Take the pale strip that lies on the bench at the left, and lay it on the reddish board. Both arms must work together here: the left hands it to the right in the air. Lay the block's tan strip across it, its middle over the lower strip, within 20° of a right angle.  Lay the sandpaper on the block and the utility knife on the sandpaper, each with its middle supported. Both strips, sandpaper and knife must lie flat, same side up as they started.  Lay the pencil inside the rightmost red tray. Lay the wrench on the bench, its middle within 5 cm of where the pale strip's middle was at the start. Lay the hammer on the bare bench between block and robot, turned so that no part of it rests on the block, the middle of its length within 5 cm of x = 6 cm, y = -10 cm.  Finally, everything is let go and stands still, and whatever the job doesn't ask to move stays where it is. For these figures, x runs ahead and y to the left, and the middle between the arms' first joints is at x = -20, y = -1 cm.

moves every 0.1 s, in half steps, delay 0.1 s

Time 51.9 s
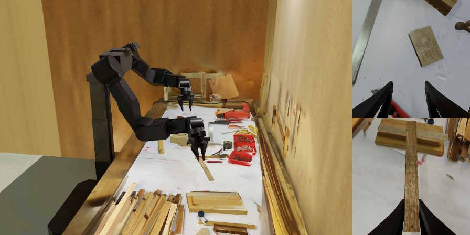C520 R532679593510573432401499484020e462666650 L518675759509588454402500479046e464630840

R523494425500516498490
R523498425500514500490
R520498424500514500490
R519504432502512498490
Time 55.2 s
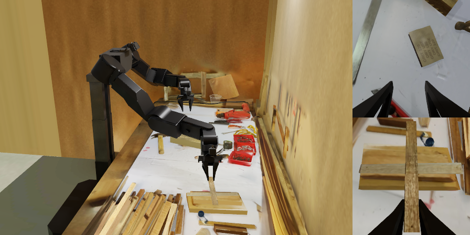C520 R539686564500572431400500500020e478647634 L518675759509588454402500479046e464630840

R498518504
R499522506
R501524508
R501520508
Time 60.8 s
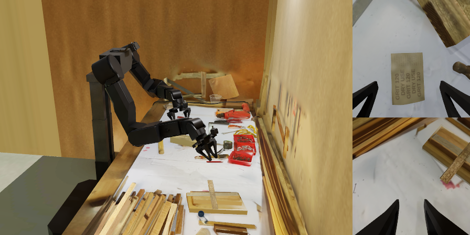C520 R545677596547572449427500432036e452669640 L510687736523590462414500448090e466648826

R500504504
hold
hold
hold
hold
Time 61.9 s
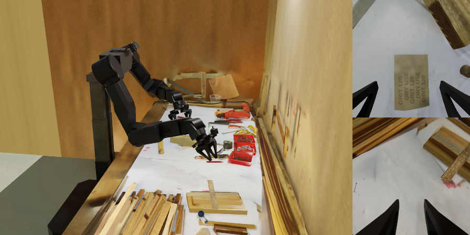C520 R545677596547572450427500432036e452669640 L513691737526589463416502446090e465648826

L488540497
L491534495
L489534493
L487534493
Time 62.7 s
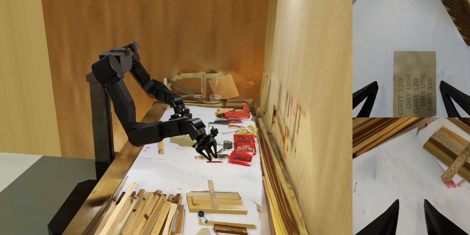C520 R545677596547572450427500432036e452669640 L513697738525590464417501445090e465649825

L487516491
L487516493
L487516493
L487516493
L489512495
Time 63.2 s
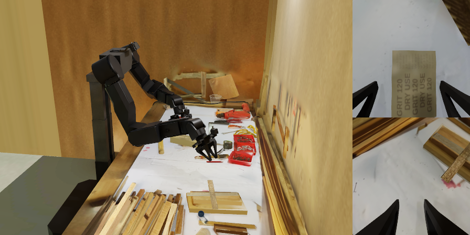C520 R545677596547572450427500432036e452669640 L512699738524590464416500445090e464650825

L496506498
L498504500
hold
hold
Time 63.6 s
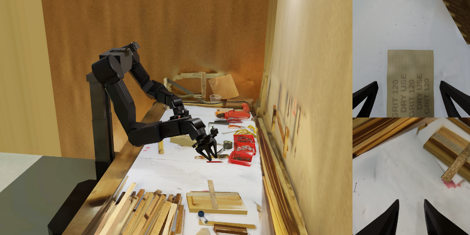C520 R545677596547572450427500432036e452669640 L511700737524590464416500445090e464651824

hold
L500500500500500500495
L500500500500500500495
L500500500500500500492
L500500500500500500492
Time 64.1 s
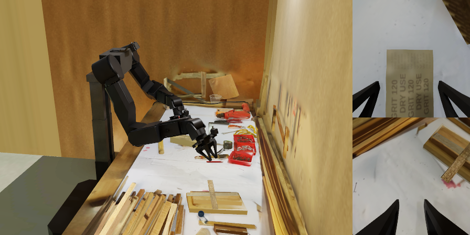C520 R545677596547572450427500432036e452669640 L511700737524590464416500445083e464651824

L500500500500500500492
L500500500500500500492
L500500500500500500492
L500500500500500500492
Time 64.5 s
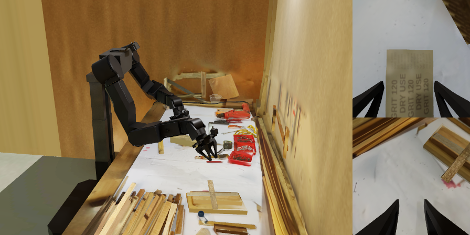C520 R545677596547572450427500432036e452669640 L511700737524590464416500445069e464651824

L500500500500500500492
L500500500500500500492
L500500500500500500492
L500500500500500500492
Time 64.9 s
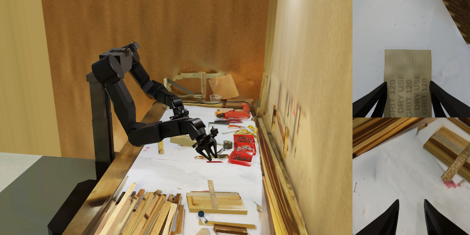C520 R545677596547572450427500432036e452669640 L511700737524590464416500445059e464651824

L500500500500500500495
L500500500500500500495
L500482500500500500506
L502464500
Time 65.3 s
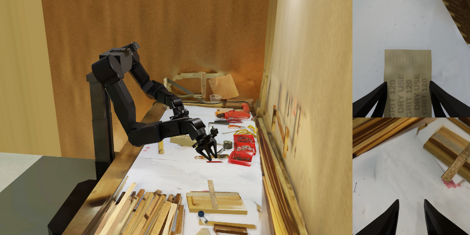C520 R545677596547572450427500432036e452669640 L511700738523591465416500445059e464651824

L503436492
L508414483
L523404466493498491500
L529406449493498491500
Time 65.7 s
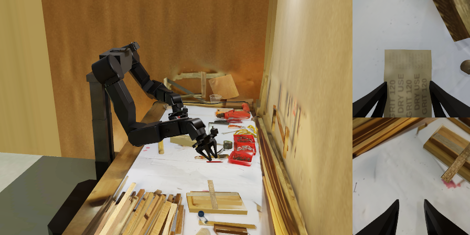C520 R545677596547572450427500432036e452669640 L510690735521592467418499443059e467651821

L521428428493500493500
L526442421493500493500
L524464421495500494500e564498439
L522480421498498496500e566492437
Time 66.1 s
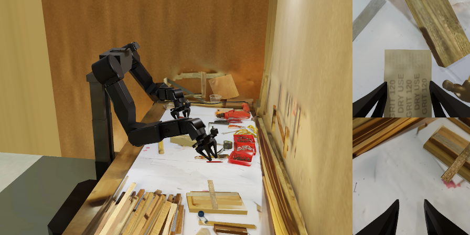C520 R545677596547572450427500432036e452669640 L513682721524590464419498442059e475654810

L527492429
L525496427500498496500
L525502427
L523504431502498500500e548488435
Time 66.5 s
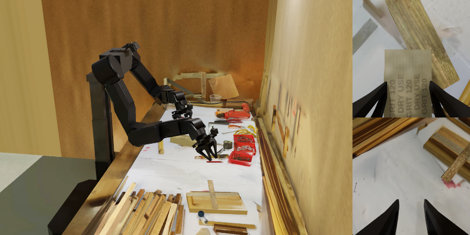C520 R545677596547572450427500432036e452669640 L516683706525590465420499440059e483654799

L522500458e544476461
L523500466
L519506468
L514506460
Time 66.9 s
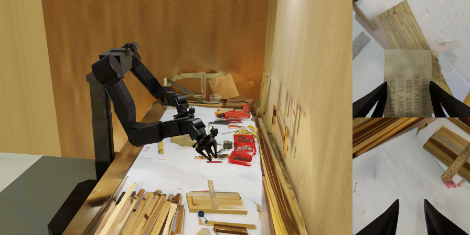C520 R545677596547572450427500432036e452669640 L518686700525591466420499440059e487653792

L515498468e530480475
L520496480e530474483
L519496486
L514498484
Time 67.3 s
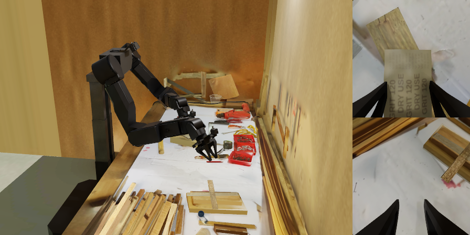C520 R545677596547572450427500432036e452669640 L519687695525590466420500440059e490652787

L510498483
L511494485
L511498491e522478496
L512500495e520478500
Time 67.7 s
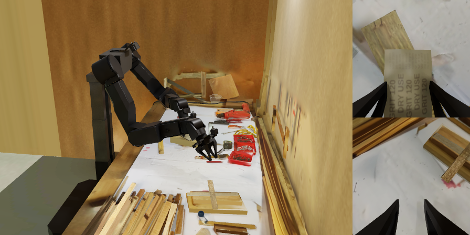C520 R545677596547572450427500432036e452669640 L519689692525590465420498440059e490652784

L515496505
L515494509
L513492507
L511492505
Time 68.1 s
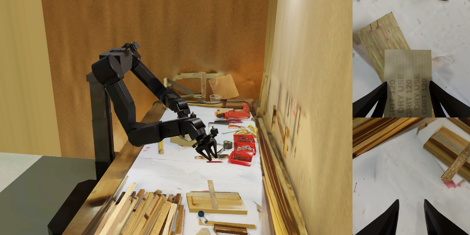C520 R545677596547572450427500432036e452669640 L519689691525590465420499441059e492651784

L511492505
L508492503
L506494501
L502498504
hold
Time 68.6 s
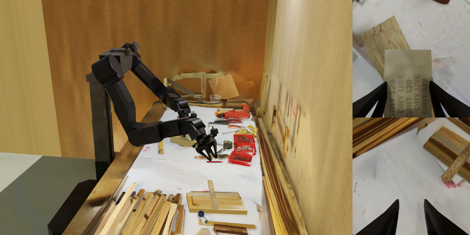C520 R545677596547572450427500432036e452669640 L520688691525590465420500441059e493650784

hold
L502500502500498498528
L502500502500498498528
L500500500500500500518
hold
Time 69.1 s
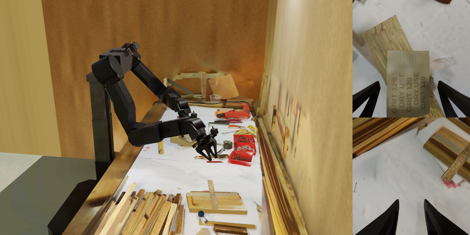C520 R545677596547572450427500432036e452669640 L520688691526590465420500440085e493650784

hold
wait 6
L500474500
L500448500
L501430512
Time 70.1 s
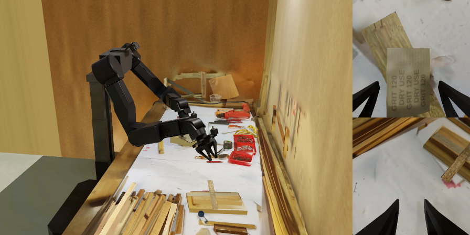C520 R545677596547572450427500432036e452669640 L520684692525591467420500440085e493648786

L505428530495500494500
L502454556496496498500e512462559
L499472566496496500500e505462570
L502478574502496496500
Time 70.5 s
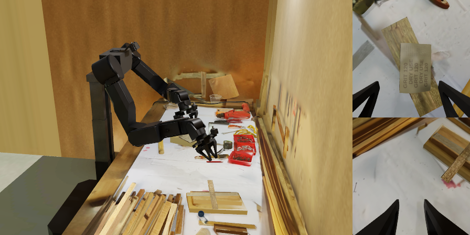C520 R545677596547572450427500432036e452669640 L522677702527590466422500437085e494644793

L491488571498496498500
L487492568496496500500
L487498574498494502500e475478573
L487504572498494502500e473476571
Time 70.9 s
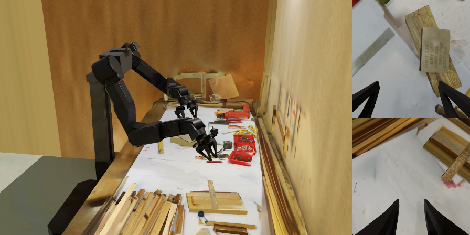C520 R545677596547572450427500432036e452669640 L522674718531589467426501433085e491638809

L489500573500494500500
L485502572498494502500
L483506570496494504500
L485506574498492504500
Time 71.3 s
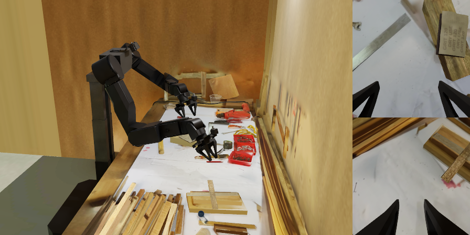C520 R545677596547572450427500432036e452669640 L522675731532589468429501430085e486634820

L489502573498492502500
L489502569498492502500
L489504573498492502500
L487504572498492502500
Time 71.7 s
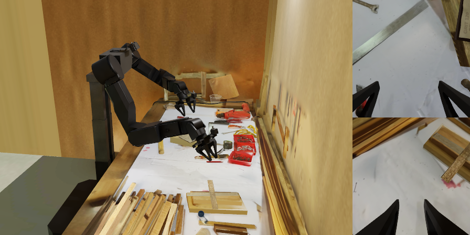C520 R545677596547572450427500432036e452669640 L522675748535589470434501425085e476628833

L490504575500490502500
L487504572498492502500
L489504571498492502500
L490506575500492502500
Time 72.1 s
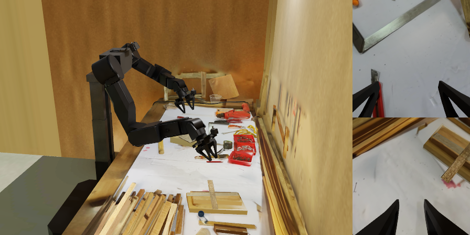C520 R545677596547572450427500432036e452669640 L522675761537589471438501422085e468622842

L492508575500492502500
L492514577500492502500
L494520581500490502500
L496520555500492504500
